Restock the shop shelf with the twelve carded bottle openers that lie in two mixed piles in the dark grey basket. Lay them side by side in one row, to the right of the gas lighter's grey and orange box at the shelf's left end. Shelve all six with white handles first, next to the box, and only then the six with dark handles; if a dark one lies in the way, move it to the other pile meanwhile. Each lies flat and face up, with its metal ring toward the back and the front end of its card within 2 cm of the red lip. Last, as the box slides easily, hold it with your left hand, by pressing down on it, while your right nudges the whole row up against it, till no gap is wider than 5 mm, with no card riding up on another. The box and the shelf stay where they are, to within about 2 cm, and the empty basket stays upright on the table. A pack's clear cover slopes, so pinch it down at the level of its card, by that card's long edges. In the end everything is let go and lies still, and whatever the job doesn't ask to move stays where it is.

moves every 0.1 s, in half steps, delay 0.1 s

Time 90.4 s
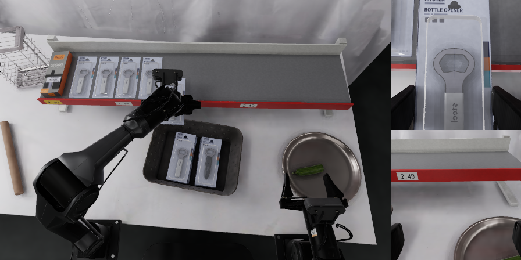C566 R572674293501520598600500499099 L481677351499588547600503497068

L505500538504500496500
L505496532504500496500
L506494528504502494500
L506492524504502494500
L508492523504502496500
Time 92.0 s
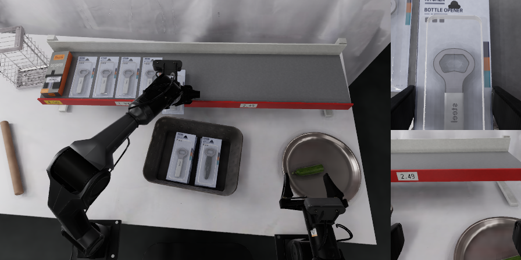C566 R572674293501520598600500499099 L481680360500588548600501497068

L500496502
L500496500
hold
L494498529
L491496559
L489500563
L486516555
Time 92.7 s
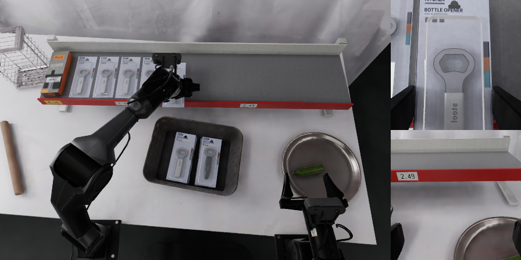C566 R572674293501520598600500499099 L481677367502587550600499497068

L488526547494502502500
L489532537494502502500
L490536529
L495534516
L499530510
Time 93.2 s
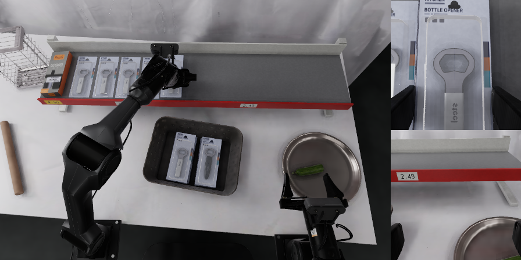C566 R572674293501520598600500499099 L479681376502587548600500496068

L500522506
L500516502
L500514500
L500514498
L498514498498498502514
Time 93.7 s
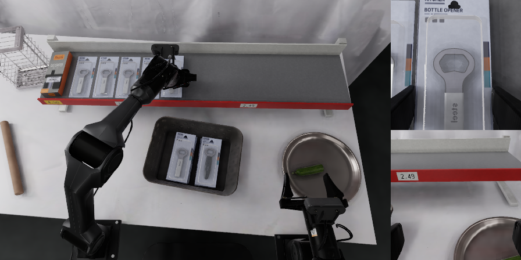C566 R572674293501520598600500499099 L479683378502587549600500496068

L498514496498498502508
L498514496
L498514496
L500510498
L500506498
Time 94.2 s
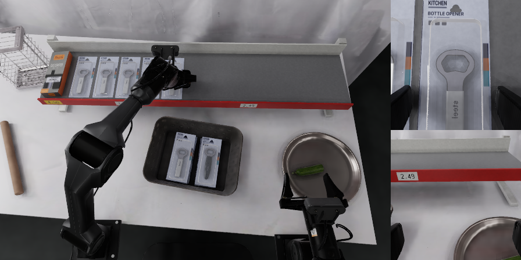C566 R572674293501520598600500499099 L479684377502588548600500496076

hold
L501480492
L505458486500502500500
L505454457
L505454431500504500500
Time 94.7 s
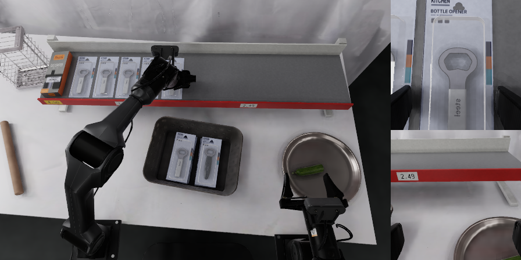C566 R572674293501520598600500499099 L478683376501588548600501497076

L506462419
L505476415502504498505
L505482415504504498505
L508482419504506498500
L510484419504506498500
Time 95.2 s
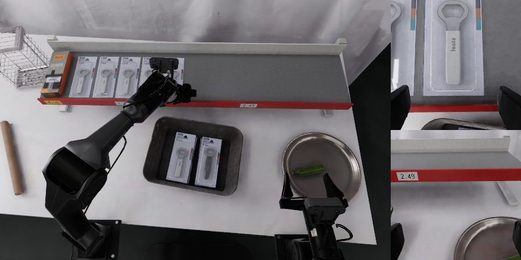C566 R572674293501520598600500499099 L479678359502588547600501494080

L509486417504506498500
L510488421504504498500
L510490419506504498506
L509492417506504498506
L510494421504504498500
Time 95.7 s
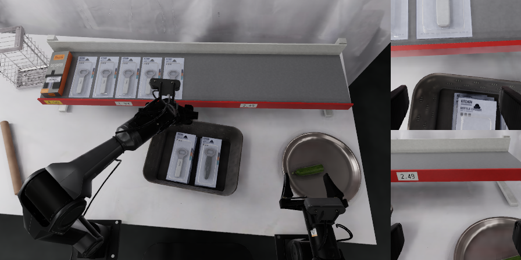C566 R572674293501520598600500499099 L480677342503587549600501490084

L510500421
L508504419504504498500
L506508419
L506514421504504498500
L506520423
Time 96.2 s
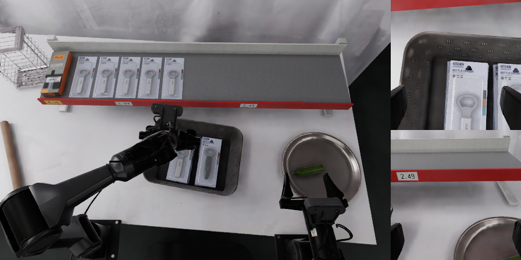C566 R572674293501520598600500499099 L482679325505586550599501487085

L506522429504504498500
L504512452
L503512464
L504514470
L504516470
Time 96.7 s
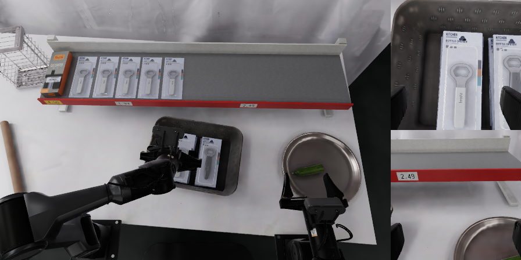C566 R572674293501520598600500499099 L483684313507586551599501485085

L502514474
L502510480502502498500
L503508484
L503506484
L501504484
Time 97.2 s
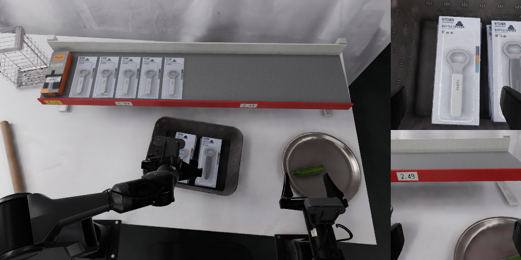C566 R572674293501520598600500499099 L484688308507585552599501485085

L501506486
L499504488
L499500492
L500498496
L500496498
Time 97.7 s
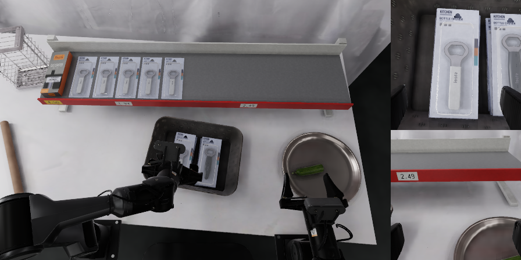C566 R572674293501520598600500499099 L484689306508585552599500485085

L500496498
L500496498
L500496498
hold
hold
hold
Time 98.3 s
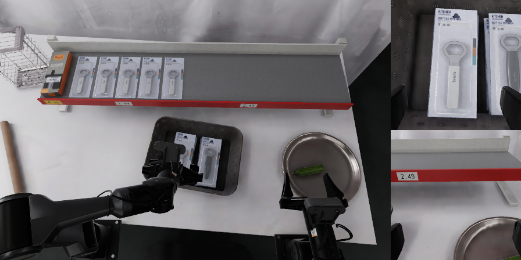C566 R572674293501520598600500499099 L484689305508585552599500484085

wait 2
L501520516500502500500
L503542534
L505560544500504500500
L508568548
L507574538
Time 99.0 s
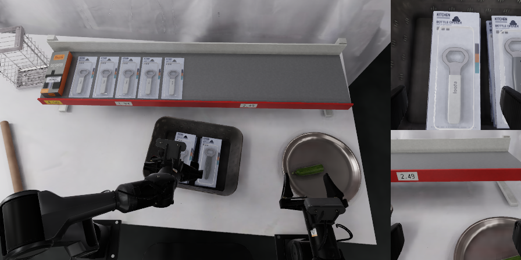C566 R572674293501520598600500499099 L484693309509585552599500483085

L506580528
L503566516
L501548508
L498526506
L494514504
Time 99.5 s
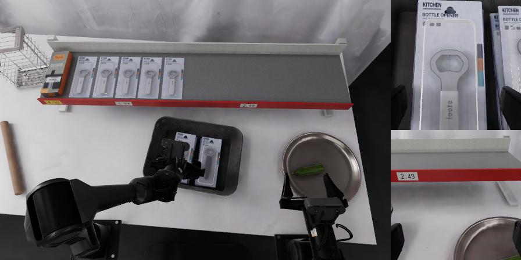C566 R572674293501520598600500499099 L486707314511585552598499481085

L494510504
L494508502
L494508502
L494508502
L494508502498498502494
L496504500500500502494
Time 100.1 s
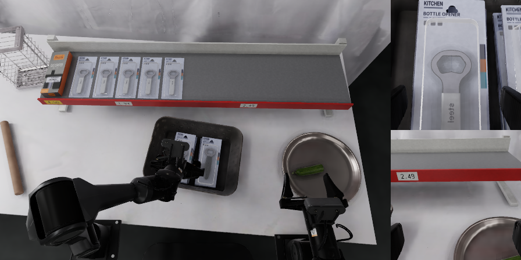C566 R572674293501520598600500499099 L486708314511585552598499481084

L498502500500500502488
L500502500500500500488
L500500500500500500488
L500500500500500500488
L500500500500500500488
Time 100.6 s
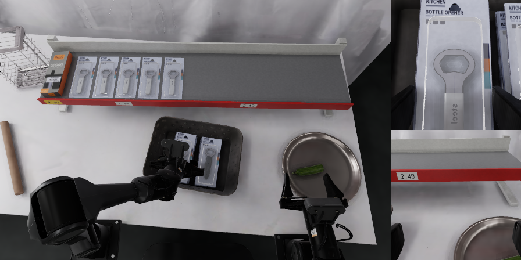C566 R572674293501520598600500499099 L486708314510585552598500481068

L500500500500500500494
L500500500500500500494
L500474500500500500494
L500448500500500500504
L502410500
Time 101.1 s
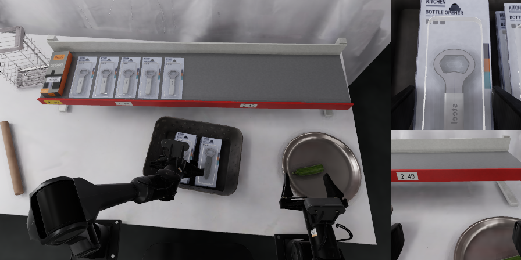C566 R572674293501520598600500499099 L486707314510585552598500481068

L504382500502496500500
L502368506500492500500
L501366512500490500500
L512376529498492500500
L522384544498494500500
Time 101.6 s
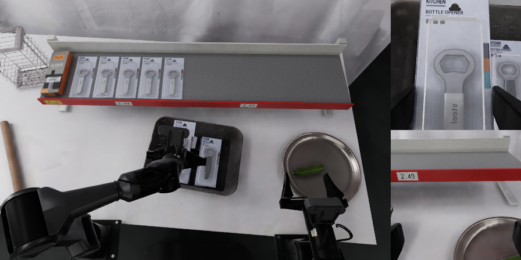C566 R572674293501520598600500499099 L487684316508585553599500486068

L529416560500494502500
L531450568
L531476566498496502500
L534490570498496500500
L534496574498496500500
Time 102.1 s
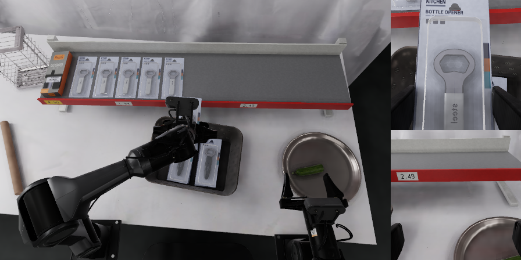C566 R572674293501520598600500499099 L493671330504585553600501491068

L534500572500496500500
L528506574
L524508574500496498500
L520508571
L514502549
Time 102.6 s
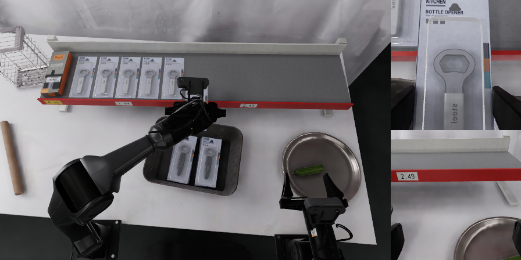C566 R572674293501520598600500499099 L499674346501585553600501495068

L509502537502500498500
L507502534
L507502534
L509500533
L510496527502502496500
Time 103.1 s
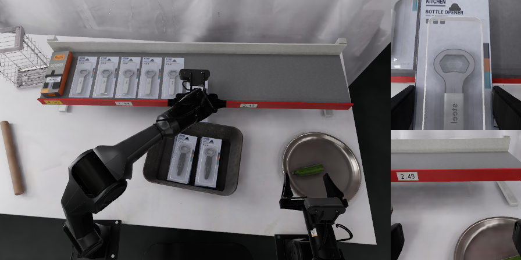C566 R572674293501520598600500499099 L499678353500585552600502497068

L510494523
L510494521
L508494521
L508494521
L509492517
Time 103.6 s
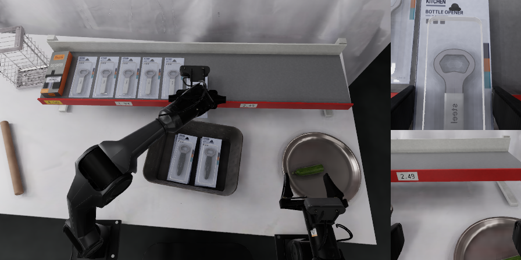C566 R572674293501520598600500499099 L499680357499586552600503497068

L509488511
L511486507
L510484505
L510484505
L508486505
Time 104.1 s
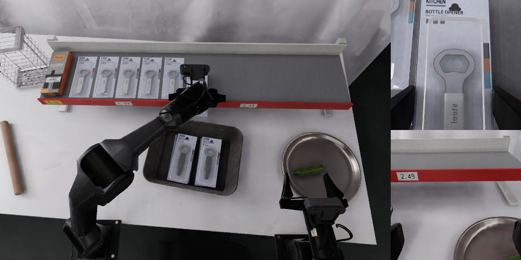C566 R572674293501520598600500499099 L499681359499586552600502497068

L506488504
L504492504
L502494502
L502494500
hold
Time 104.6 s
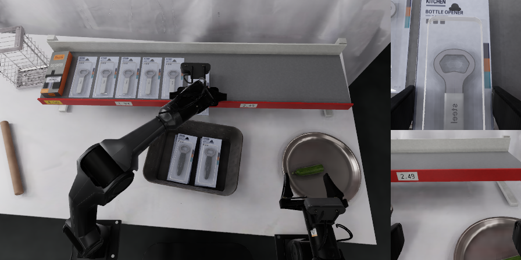C566 R572674293501520598600500499099 L501679359501585552600501496068

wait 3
L494498529
L489496559
L485500567
L481516562496498504500
L482528554494498506500
L487536541494498504500
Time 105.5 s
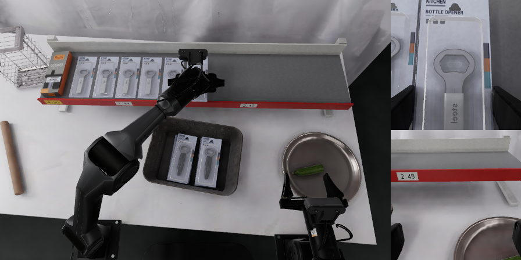C566 R572674293501520598600500499099 L499677371503584554600499496068

L490538531496498504500
L493536519
L497534510
L498524506
L498520504
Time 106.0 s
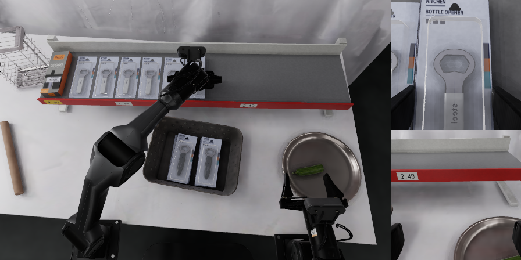C566 R572674293501520598600500499099 L498683376502585553600500497068

R484498503489494509500 L496518502
R468498507475486516500 L496516500
R457496511466484523500 L494516500498500502514
R453496514460484523500 L494516500498500502508
R451498516458488521500 L498492494
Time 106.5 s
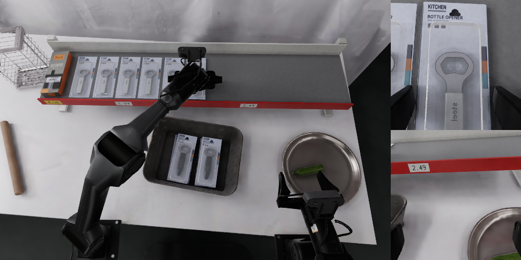C566 R567673294492533594600508505099 L498683377502585553600500496075

R449500516455488520500 L501468486
R451502514461492515495 L475452488
R455502514465496511495 L451446494
R463504513468500507500 L434444499
R477502512478504502500 L442462501
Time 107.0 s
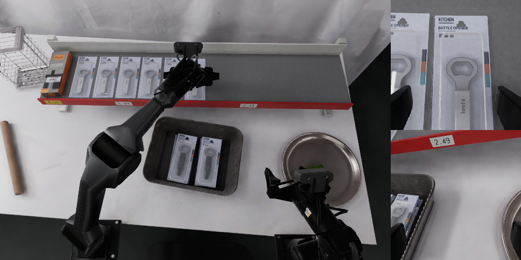C566 R557674297478557580597523510094 L494676376502584554600500496076

R475504512480504500500 L436478499
R465506515476502498500 L428488498494500502500
R457506517472502498500 L420488498
R469502513480502498500 L440488503
R463508513480504496500 L440490503500502498494
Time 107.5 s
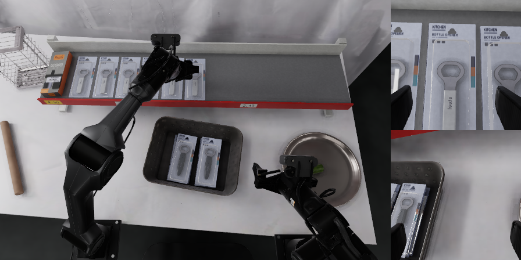C566 R549675300479569569597526504094 L479671378500585552600501498076

R453514516477504492500 L434494503500502498494
R441516519475506490500 L422496504500502498491
R457510515481506491500 L440496505500502500493
R453514512485508489494 L440496505500502500488
R445520510485510485494 L434498503500502498488
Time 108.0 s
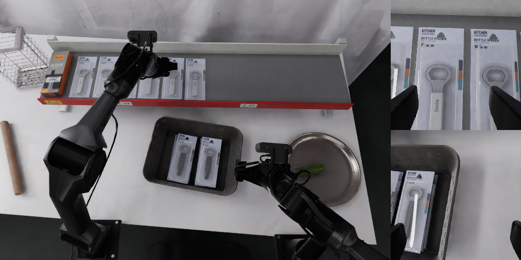C566 R538678303483581557598521499093 L464670379500585552600501498062

R433522511485512483500 L424500502500502498492
R451516510489510487500 L440498503
R452520506495510486500 L440498505502502498488
R446524502497510484500 L436496505502502498494
R434528501499512482500 L424498506500502498492
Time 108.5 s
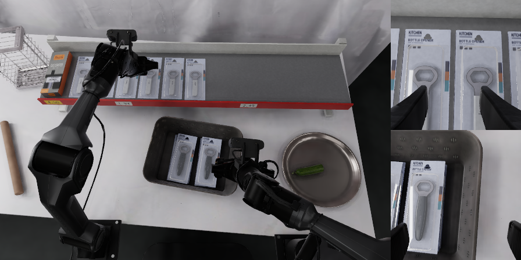C566 R525683304493587550599512493089 L450670380501585552600501497045

R452520504499510486500 L442496503500502500495
R454520500503508486500 L440498503500502500488
R451524494505508484500 L436498503502502498488
R439530491509510483500 L426496506502502498491
R455522494507510487500 L440496505
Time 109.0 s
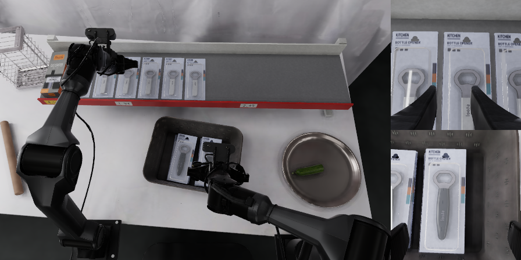C566 R511689303503587549599503488089 L435669382501585552600500497029

R480508500505506492500 L440496505
R500498504504504496500 L436496505
R508494505504504496500 L424496508
R508494505504502496500 L442498507
R508496505504502496500 L442502505
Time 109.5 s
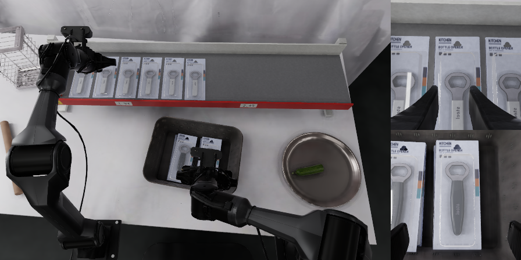C566 R506692302506586550599501486089 L419668383501584554600500497027

R506496506 L436504505
R504496504 L424504506
R504498502 L442506503
L444506502498502498500
L438504505
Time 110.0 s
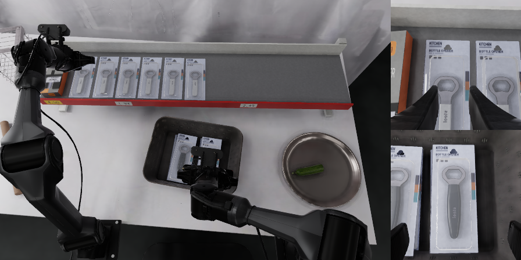C566 R507691302508585552599499485089 L404667384501584554600501498027

L430502506
L442504503500502496500
L454504502
L462504503
L466504505
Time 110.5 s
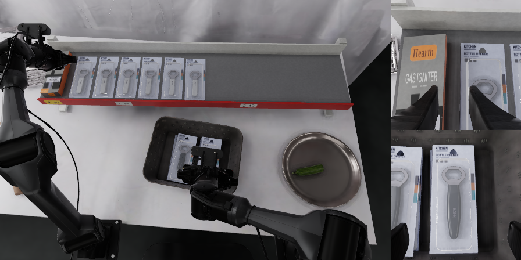C566 R507691302509585552599499485089 L391667385501583555600500497027

L472504502
L478504502
L484504501
L488504501
L490506501
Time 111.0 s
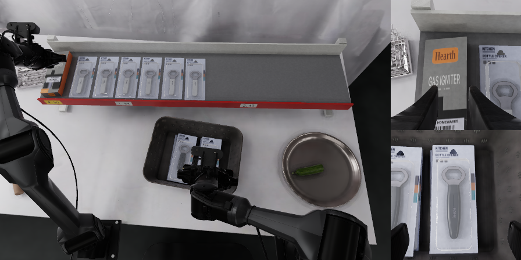C566 R507691302509585552599499485089 L384667386501583555600500497027

L490506501
L490506501
L494504500
L500504500
L504504500
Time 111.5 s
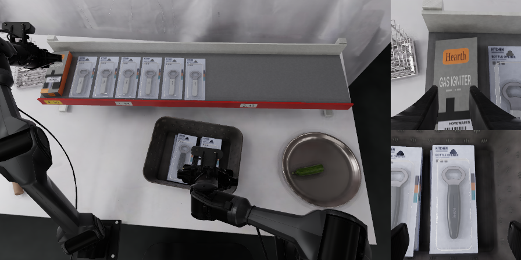C566 R507691302509585552599499485089 L381667387501583555600500497027

L506504500
L506506500
L506504500
L504502500
hold
